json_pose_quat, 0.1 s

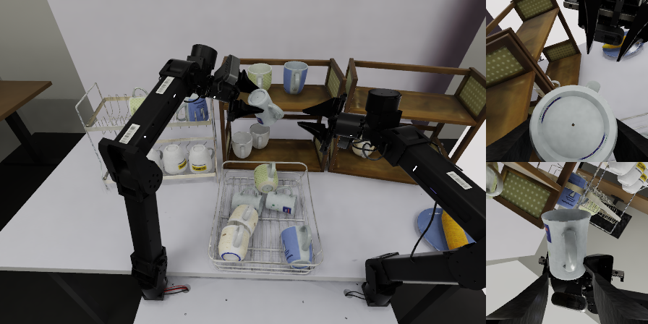R 279 -97 349, 50 86 -12, -80 39 -46, 38. L 330 20 368, 8 -94 -34, -91 7 -41, 61. Camera -322 50 704, 76 2 -65, 2 -100 0
{"right": {"position": [0.279, -0.097, 0.349], "rotation": [0.636, -0.519, 0.540, 0.185], "gripper": 0.038}, "left": {"position": [0.330, 0.020, 0.368], "rotation": [0.283, 0.464, -0.673, 0.502], "gripper": 0.061}}

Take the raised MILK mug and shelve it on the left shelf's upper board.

{"right": {"position": [0.277, -0.097, 0.351], "rotation": [0.637, -0.518, 0.538, 0.188]}, "left": {"position": [0.325, 0.019, 0.363], "rotation": [0.304, 0.465, -0.671, 0.491], "gripper": 0.020}}
